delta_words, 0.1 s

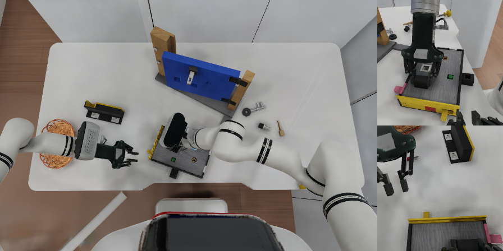R -55 820 165, -48 86 17, 33 0 94, 32. L -176 787 99, 74 67 -6, -8 0 -100, 17. Camera 872, 1 97 25, 100 -1 0

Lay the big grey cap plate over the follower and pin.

R left 2 tipaway 0 close 32 L right 0 close 1
